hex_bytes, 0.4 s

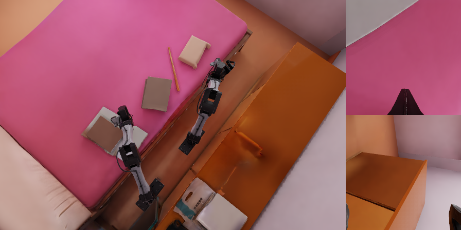R 404 1292 591, 71 44 56, 34 -90 27, 98. L -379 1425 295, -40 77 50, -43 -64 64, 0. Camera 1728, 0 98 19, 100 0 0

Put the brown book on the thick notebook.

800800800800800800001A1383786A8C6993721FFF
